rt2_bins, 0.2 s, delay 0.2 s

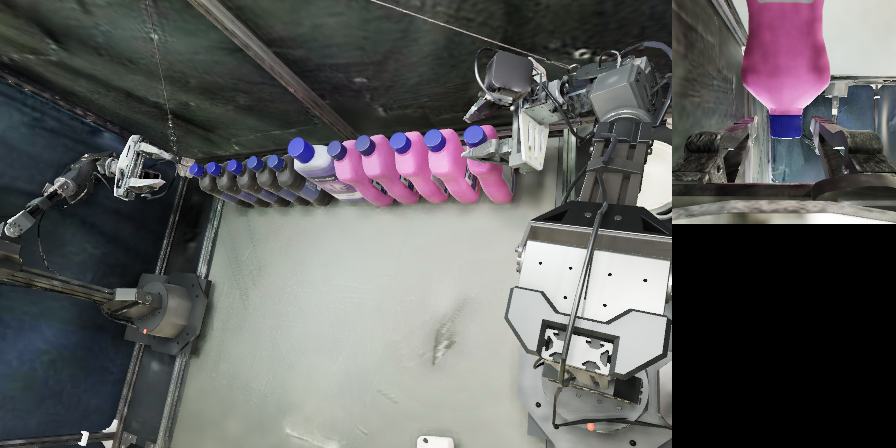R 322 -307 211, -1 94 -34, -100 -1 0, 54. L 304 378 232, 0 -97 -25, -100 -1 1, 53. Camera 0 -500 823, 24 54 -81, 16 -84 -51

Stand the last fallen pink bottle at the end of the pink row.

0 127 122 134 128 128 128 0 128 128 128 128 128 128 0
